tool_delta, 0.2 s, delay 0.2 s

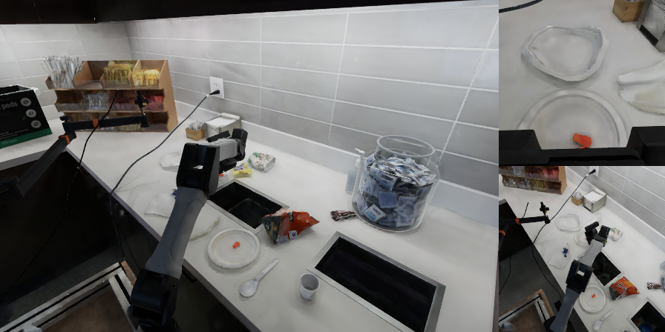R -137 544 917, -57 52 64, 73 -4 68, 33. Camera 575, -1 49 87, 100 2 0

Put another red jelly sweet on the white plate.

R482501515499499500501
